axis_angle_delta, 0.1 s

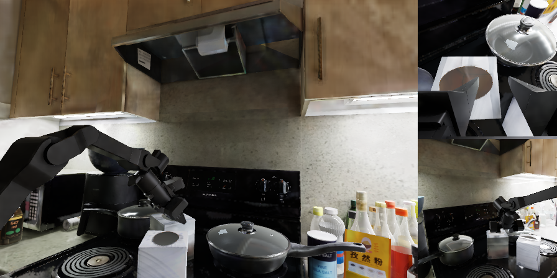R 543 -140 137, 49 -45 -75, -68 -73 0, 54. Camera -122 -371 340, 98 20 8, 20 -98 3

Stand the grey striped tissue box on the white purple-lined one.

position: 0.3 -0.2 -0.4; rotation: -0.14 -0.96 0.23 0.1; gripper: 5.1
